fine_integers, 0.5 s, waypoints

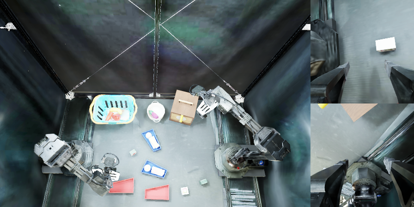R 208 -282 253, -2 -3 -100, 67 -75 1, 61. L -52 280 66, 63 21 -75, -8 -94 -33, 62. Camera -222 7 1252, 43 -1 -90, 1 -100 2
20835,-28186,25277,29183,11116,-507,6145,-5216,28033,6583,-26853,2719,-9296,6152

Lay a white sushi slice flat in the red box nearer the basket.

20836,-28192,25248,29158,11178,-533,6173,-5279,24780,6879,-27745,183,-15114,6180
